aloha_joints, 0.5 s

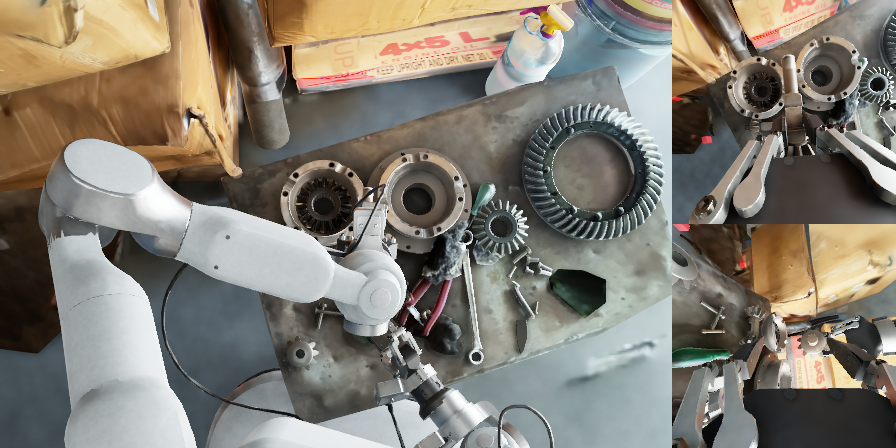R joints -65 47 -43 89 -57 -6 32, 234 43 174, 60 77 -22, 31 3 95, 87. L joints 2 -58 80 -110 -124 -18 -73, 359 84 187, 33 7 -94, 21 -98 0, 22. Camera 178 85 1399, 15 4 -99, 27 -96 0
[0.033, -1.004, 1.388, -1.921, -2.157, -0.318, -1.275, 0.22, -1.141, 0.825, -0.757, 1.562, -0.987, -0.103, 0.562, 0.87]

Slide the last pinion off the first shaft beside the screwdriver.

[0.011, -1.010, 1.411, -1.921, -2.167, -0.328, -1.267, 0.00, -1.075, 0.941, -0.712, 1.341, -1.172, -0.112, 0.801, 0.88]
